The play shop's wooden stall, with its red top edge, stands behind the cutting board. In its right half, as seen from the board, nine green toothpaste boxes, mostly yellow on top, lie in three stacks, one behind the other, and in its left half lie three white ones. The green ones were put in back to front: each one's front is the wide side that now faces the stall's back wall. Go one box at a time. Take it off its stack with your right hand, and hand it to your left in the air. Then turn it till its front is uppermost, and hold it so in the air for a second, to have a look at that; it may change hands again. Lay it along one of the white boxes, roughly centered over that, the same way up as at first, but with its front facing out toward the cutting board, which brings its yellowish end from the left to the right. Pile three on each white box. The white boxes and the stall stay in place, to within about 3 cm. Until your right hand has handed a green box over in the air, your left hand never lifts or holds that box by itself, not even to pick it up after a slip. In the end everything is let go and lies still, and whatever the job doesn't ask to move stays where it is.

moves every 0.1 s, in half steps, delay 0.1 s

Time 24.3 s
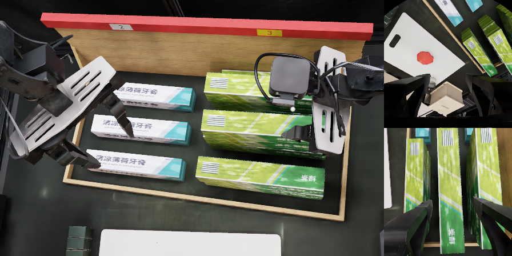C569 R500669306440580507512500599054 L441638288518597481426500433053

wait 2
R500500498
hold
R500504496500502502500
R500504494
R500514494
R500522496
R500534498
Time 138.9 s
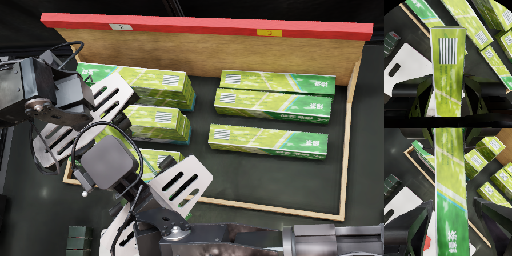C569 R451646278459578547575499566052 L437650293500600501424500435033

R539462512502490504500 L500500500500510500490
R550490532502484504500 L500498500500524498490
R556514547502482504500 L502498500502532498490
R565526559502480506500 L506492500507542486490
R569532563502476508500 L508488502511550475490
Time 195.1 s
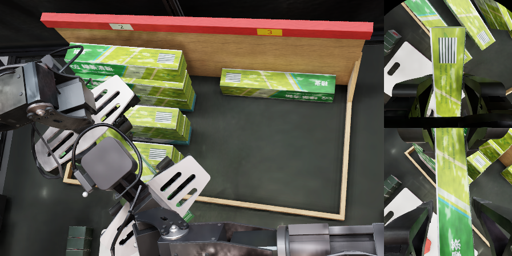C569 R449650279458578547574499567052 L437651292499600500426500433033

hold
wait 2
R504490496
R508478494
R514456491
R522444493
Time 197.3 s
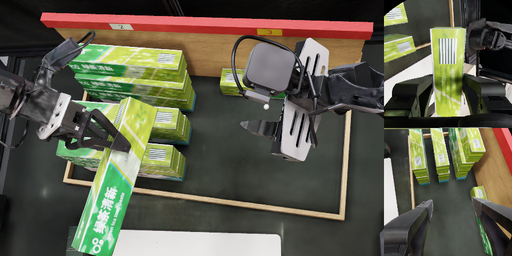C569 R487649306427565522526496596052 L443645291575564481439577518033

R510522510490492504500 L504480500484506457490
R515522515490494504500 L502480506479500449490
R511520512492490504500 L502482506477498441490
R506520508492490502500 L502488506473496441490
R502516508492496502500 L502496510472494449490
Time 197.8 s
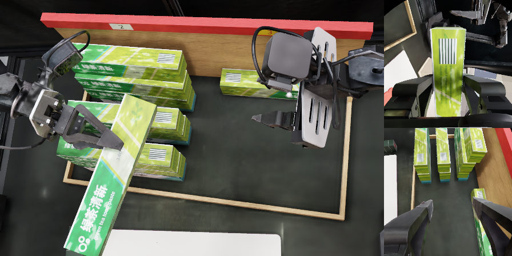C569 R490650308423562515516497599052 L444640290592526470477596513033

R498512504492498502500 L500500508478496463490
R498510504492500502500 L498502508483496475490
R500510506494502502500 L496506508489496488490
R500508506494504502500 L496508508494496496490
R500508504 L496508508
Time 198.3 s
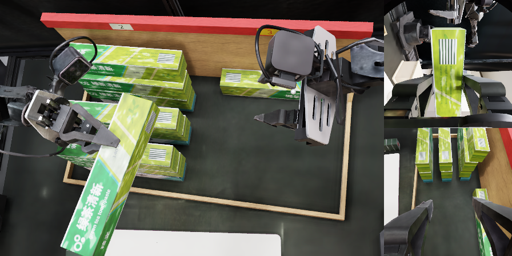C569 R490651308422562512514499599053 L445639290595502469499600502033

R500508502 L496510506
R500506500 L496510506
L498506506
L500504502
hold
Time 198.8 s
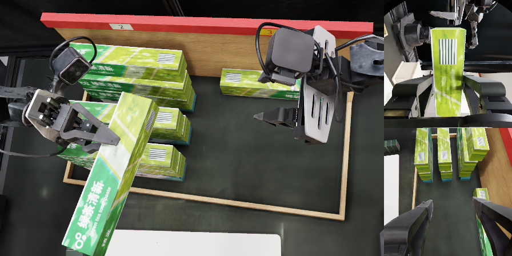C569 R490652308422562512515501599053 L445640291596501470499600500033

hold
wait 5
L498502502502506504490
L498502504502510508490
L497498518509520520490
L497494526513528527490
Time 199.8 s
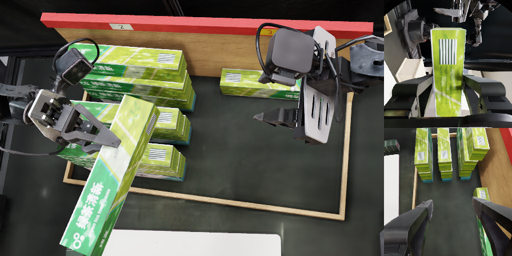C569 R490652308422562512515501599053 L444642290594506466494600501033

L496500536526538537490
L492508540532548544490
L490518547544558550490
L487526553553564552490
L485530557562566549490
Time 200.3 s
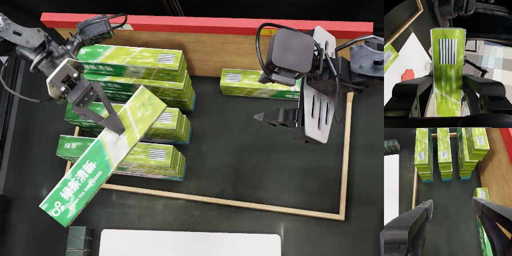C569 R490652308422562512515501599053 L442645297569543441467590527033

L487532555568570547490
L490532551574570540490
L492532546578570534490
L494528544577566520490
L496526542575562512490
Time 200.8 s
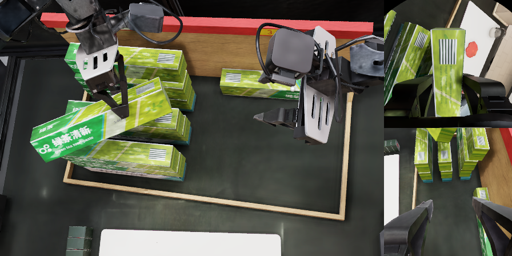C569 R490652308422562512515501599053 L438656309515587452473550582033

L500520538568554505490
L501514530562546499490
L503512520550534494490
L501498514542526490490
L500490510527516489490
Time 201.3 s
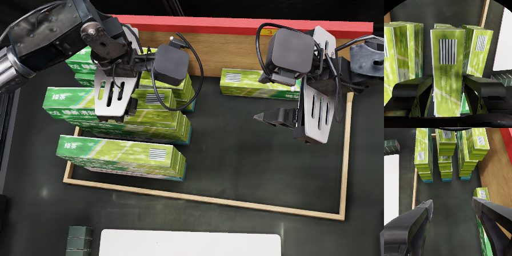C569 R490652308422562512515501599053 L438666315497599489508511599033

L502490506517508489490
L502494504512502491490
L502496504510500492490
L504496504510500492490
L504498502508500490490
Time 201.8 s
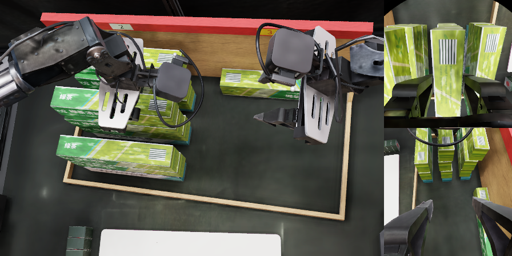C569 R490652308422562512515501599053 L437672316497600497514504599033

L504498502508500492490
L504498502506500494490
L506494502506500494490
L506494502506500496490
L506492502506500496520
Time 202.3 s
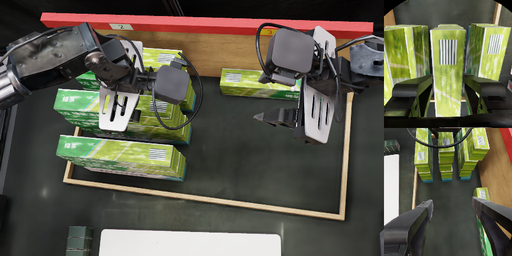C569 R490652308422562512515501599053 L437674316499600498514502599033

L506492500504500496520
L506490500504500496513
L504490502504500496500
L504488502
L502488502
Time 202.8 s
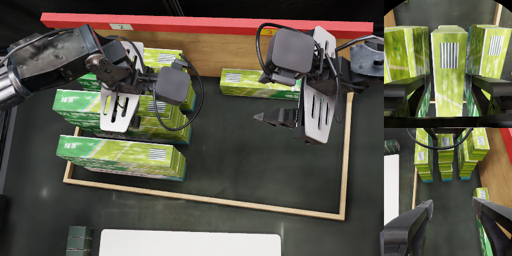C569 R490652308422562512515501599053 L437675316500600499514501599051

L502488500
L500488502
L500490500
L500492500
hold
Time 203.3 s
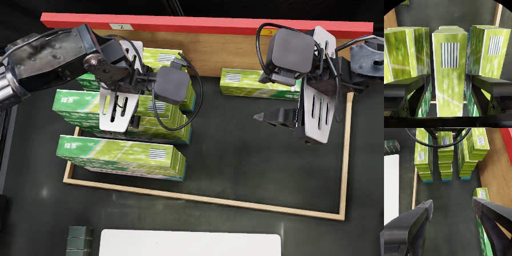C569 R490652308422562512515501599053 L438674316501600499514500599051

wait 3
L500496500
L500494500
L500486500
L502476500
L506466502
L506460502
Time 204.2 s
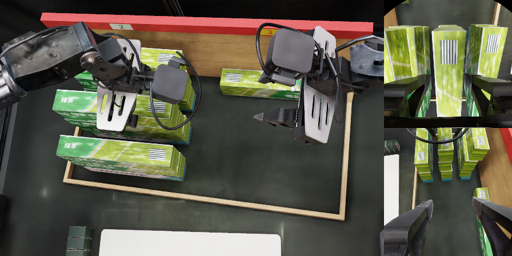C569 R490652308422562512515501599053 L437672316501600499514501599051

L506458502
L502458502
L496456498
L492454494
L479456489496498496500
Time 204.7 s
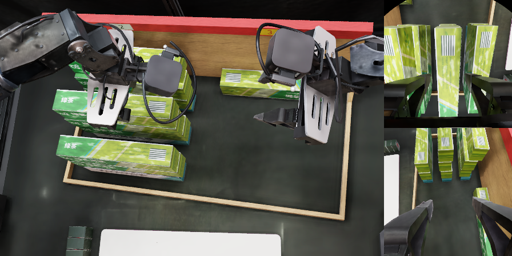C569 R490652308422562512515501599053 L436664316500600499514501599051

L467460484490496496500
L451474472476490495500
L434488467462484494500
R492500506502500496500 L428498459447474491500
R482500509502500492500 L428502453435468487500
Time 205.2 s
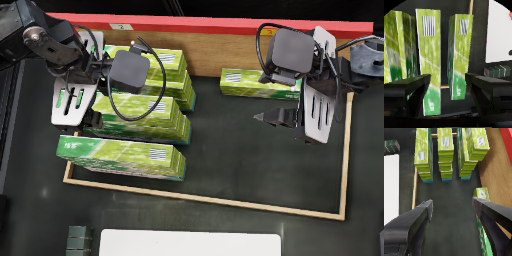C569 R491652308423562512515501599053 L427657309505598483509516598051

R457496524503502486500 L435494441425458480500
R438494533507502480500 L439484437419452474500
R416494546511502471500 L451466442416442466500
R403492555514504465500 L459454448414436462500
R389490561516504461500 L470444469418428458500
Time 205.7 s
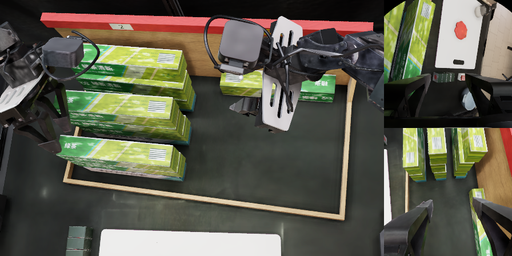C569 R480654314434574514519498598053 L413652295537572441487567573051

R381488566516502457500 L477438485420426458500
R381488566516502457500 L478442509428426459500
R385488566518504457500 L479448523434430461500
R395490561516504463500 L480462535446438467500
R403492555514504465500 L478474539454444470500
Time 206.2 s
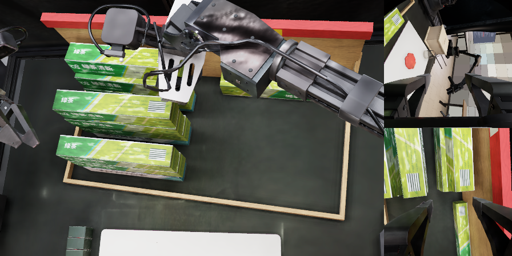C569 R454656328463590522519484597053 L407639293583522449488597521051

R424496544513504473500 L484486535467460478500
R440500533511504481500 L487494531475472485500
R463500520510502492500 L493502522484484493500
R478500509506502498500 L497506516490492496500
R490494506506502504500 L499508516492496498500
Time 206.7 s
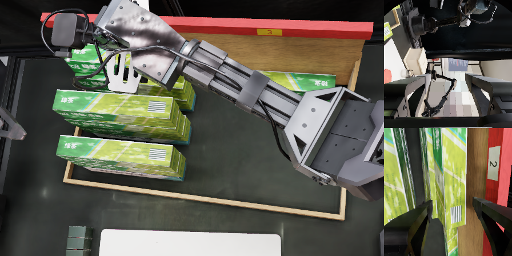C569 R441663335482595526517477596053 L404634296594503467498600503051

R494494502506502504500 L501510514494498498500
R496490500506500504500 L501510514494498498500
R498486498506500504500 L501510514494498498500
R496480498504500506500 L501510512
R496472498504500506500 L500508508
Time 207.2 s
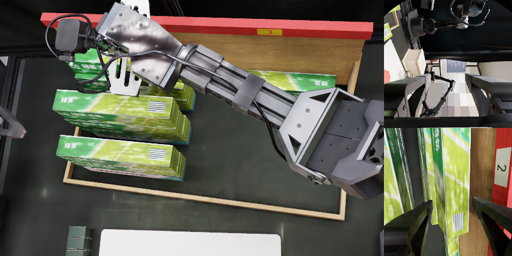C569 R440667336483595527517476596053 L404635298595502468499600501051

R496470498504500506500 L500506504
R498470498506500506500
R498470498506500506500
R498466498506500506500
R496466498504500506500
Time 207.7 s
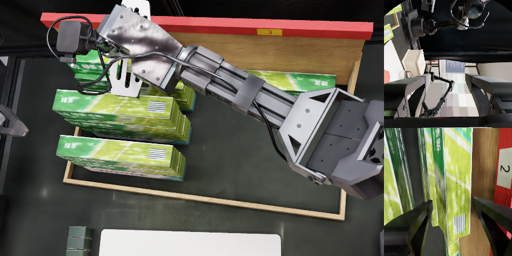C569 R440668336482595527517476595053 L404636298595501468499600500051

R496474498
R500484500
R500488502
R500492500
hold
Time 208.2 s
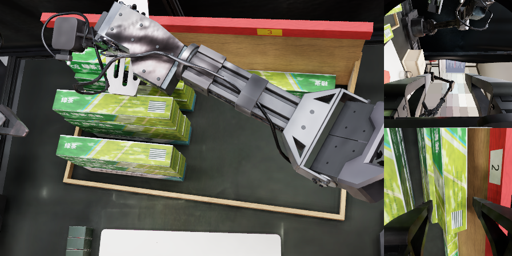C569 R440664336481594529518475595053 L404636298595501468499600500051

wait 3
R498500500
R496500502
R494500502
R494506502
R494516502498498498500
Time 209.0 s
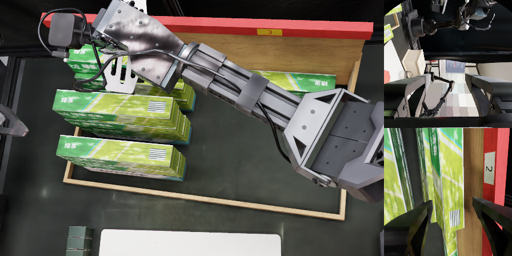C569 R440662336479593530518474595053 L404636298595501469499600500051

R496524502
R498534502
R498538506
R500544506
R504550508498498494500
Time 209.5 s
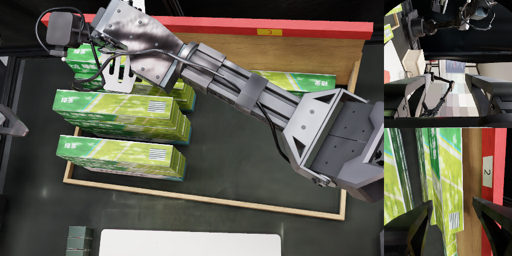C569 R438662336478593530518474595053 L404636298595501469499600500051

R506554510498498494500
R507554512498498494500
R507550512498500494500
R509548514498500494500
R511548513498500494500
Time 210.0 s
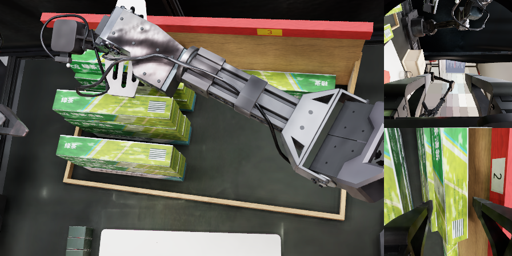C569 R438667337477593530517474595053 L404636298595501469499600500051

R511546513496500494500
R511542512496500494500
R511540512498502494500
R510536510498500494500
R510534508498500494500
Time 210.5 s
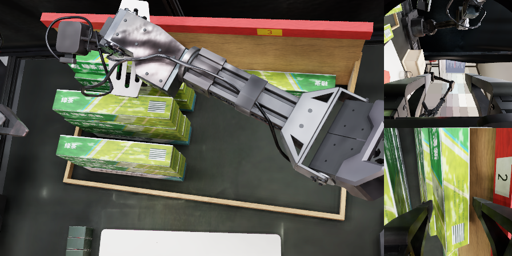C569 R438669338478593530517473595053 L404636298595501469499600500051

R510532506496500494500
R510528506496500494500
R508528506498500494500
R508528508498500494500
R508524506498500496472
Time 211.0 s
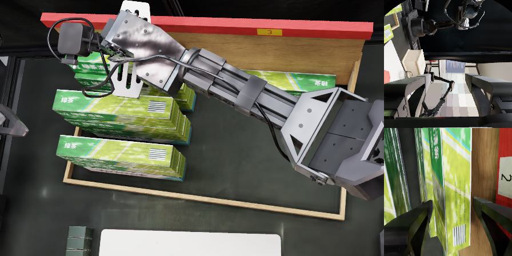C569 R438671338478593530517474595053 L404636298595501469499600500051

R506514504498500498472
R502508500498500498482
R502506500500500498486
R500504498500500498486
R502504500500500498486
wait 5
R500498500
R500494500
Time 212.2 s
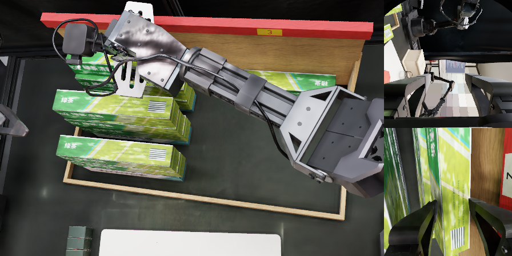C569 R439673339480594529517474595039 L404636298595501469499600500051

R498490500
R498484498
R498480494498500502490
R496476492496500504490
R493478488494500504490
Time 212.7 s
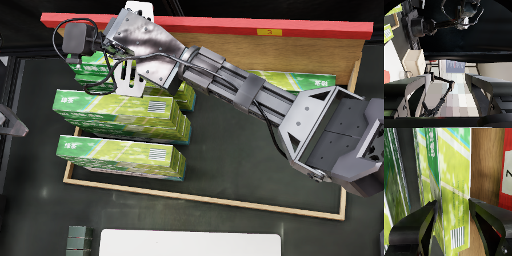C569 R440672338482594528517475595039 L404636298595501469499600500051

R489480485492500506490
R489480487492500506490
R489480488494500506490
R492484494498498506490
R492484496500498506490
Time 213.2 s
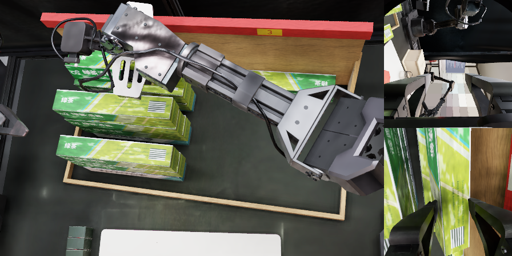C569 R440672336482596522517481597038 L404636298595501469499600500051

R492484498500498506490
R492484498
R492482496
R492482498
R492484498
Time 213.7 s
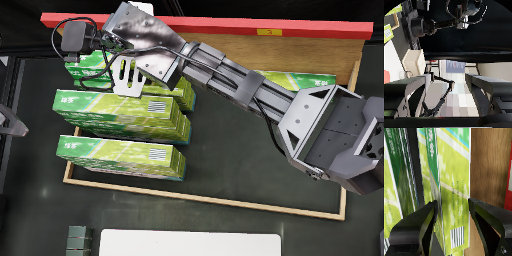C569 R440672336481596521517482597038 L404636298595501469499600500051

R494486498
R496486500
R498488500
R498490500
R498492498
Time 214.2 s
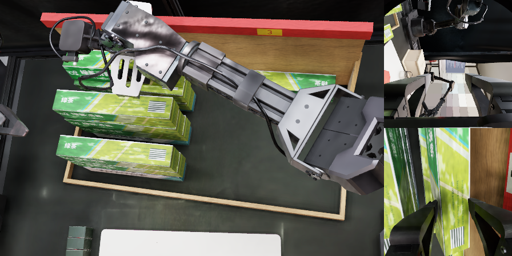C569 R439671336480596521517482597038 L404636298595501469499600500051

R500492498
R500496498
R500496498
hold
hold
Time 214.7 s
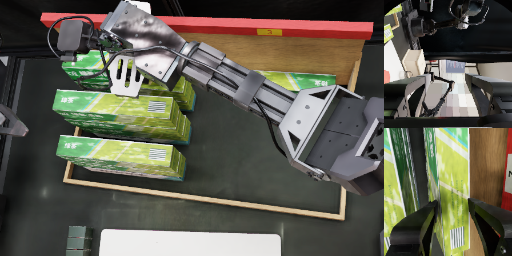C569 R439670335479595522517482597037 L404636298595501469499600500051

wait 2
R500502500502502498490
R500502500504502498490
R500504498508504496490
R500502494510504496490
R500506494508502494490
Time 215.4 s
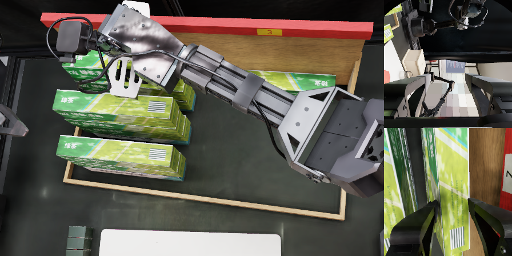C569 R439670335480595525518478596037 L404636298595501469499600500051

R500510494506502496490
R500514496
R502520500
R504522500
R502522500
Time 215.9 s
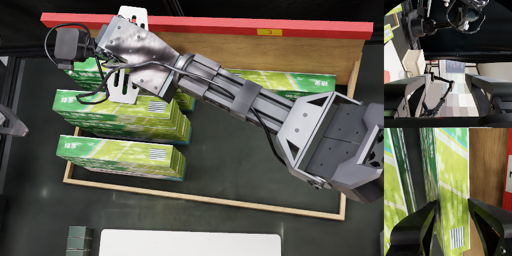C569 R438670335481594529518475595037 L404636298595501469499600500051

R502520500
R504518498
R504518498
R504516498
R504514498
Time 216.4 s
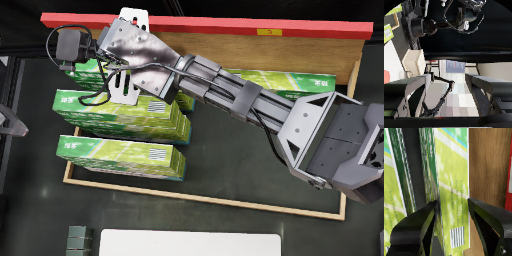C569 R438671335481594529518474595037 L404636298595501469499600500051

R504516498
R504514498500500496518
R502512498500500496518
R502510498500500498513
R500508500
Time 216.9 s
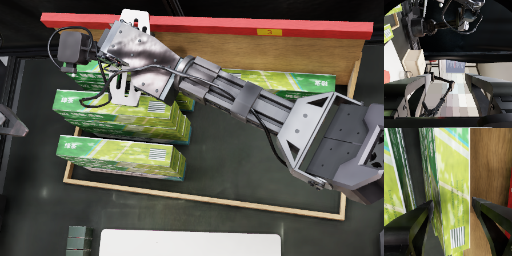C569 R438672335482594529518474595052 L404636298595501469499600500051

R500504500
R498502502
R498502502
R500502500
hold
R500498500
R500494498
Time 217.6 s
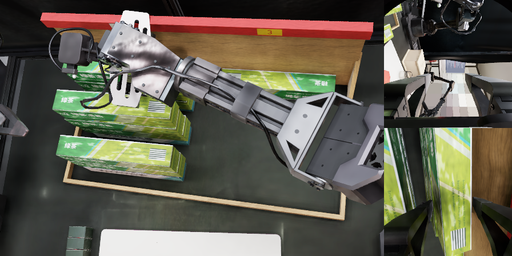C569 R439673334482594529518474595052 L404636298595501469499600500051

R500486496
R498478496
R498468496
R498464496
R498464494
R496462494
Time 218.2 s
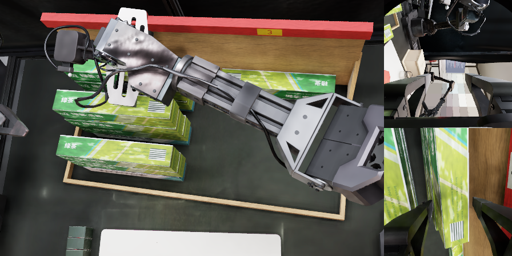C569 R439669333483594529518474595052 L404636298595501469499600500051

R496464496
R496468496
R498478498
R498486498
R498494500
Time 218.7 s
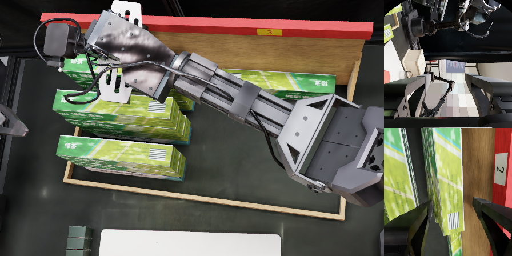C569 R438663332482594529519474595052 L404636298595501469499600500051

hold
hold
hold
R508498496
R518496493
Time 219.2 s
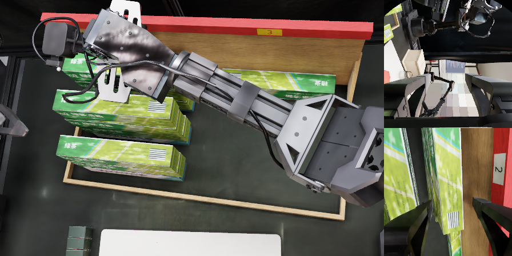C569 R438662332483594529519474595052 L404636298595501469499600500051

R543486484
R563470481
R589472480
R607482481502502500500
R625504486506502498500
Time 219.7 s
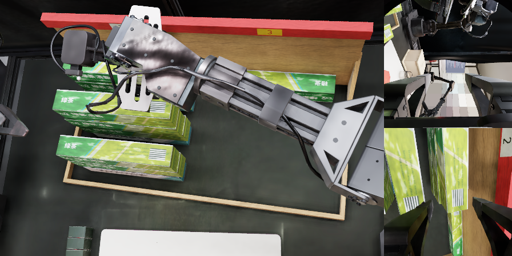C569 R449660327483594529517474595052 L404636298595501469499600500051

R636524487508502496500
R638548487512500493500
R636566487512500491500
R624584488514500491500
R616594488514502491500
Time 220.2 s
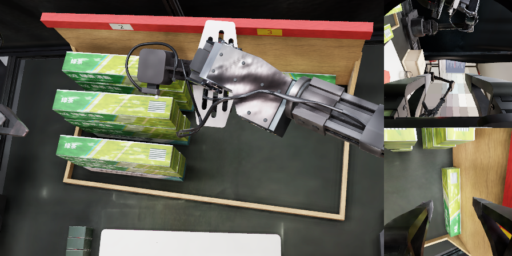C569 R477668323486592536516466593052 L404636298595501469499600500051

R594598495514502491500
R578602500512502489500
R553596513510500490500
R535588522510500492500
R525578529506502492500
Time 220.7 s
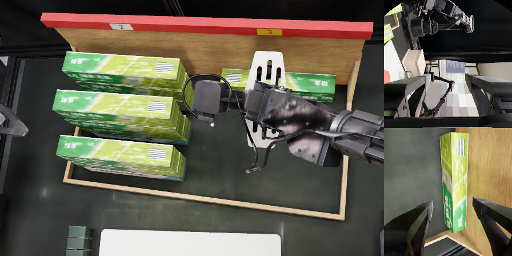C569 R492686324491588546514456589053 L404636298595501469499600500051

R522568533502502492500
R520548533
R519532529
R515520525
R511512521
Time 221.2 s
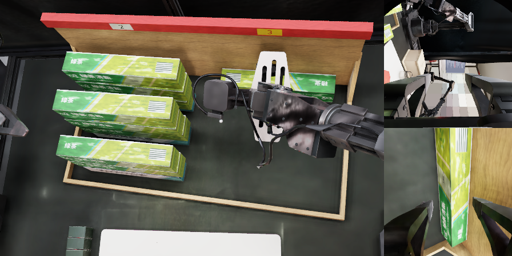C569 R494695330493588548513453588053 L404636298595501469499600500051

R511512512
R508510508
R506510506
R508510506
R508510504
R508510504
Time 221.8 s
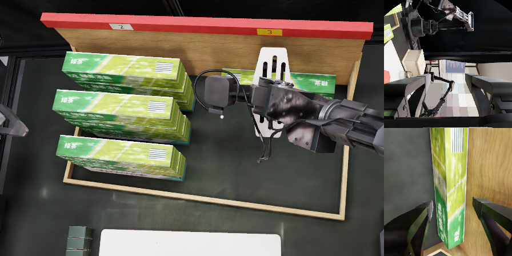C569 R495696331493588548512453587053 L404636298595501469499600500051

R506508504
R504504502
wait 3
R502504500
R500506500
R502510500
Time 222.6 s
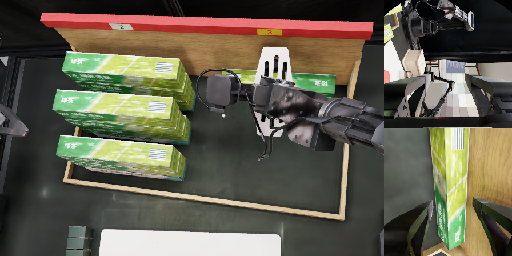C569 R495697332494588547513454588053 L404636298595501469499600500051

R504516502
R504522500
R506526500
R506532498
R510534498
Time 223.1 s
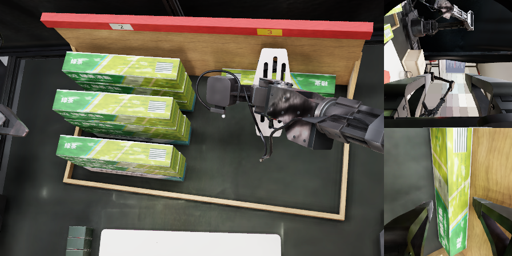C569 R495700333494588548513453587053 L404636298595501469499600500051

R510534496
R510532496
R510528496
R508526496
R510526494
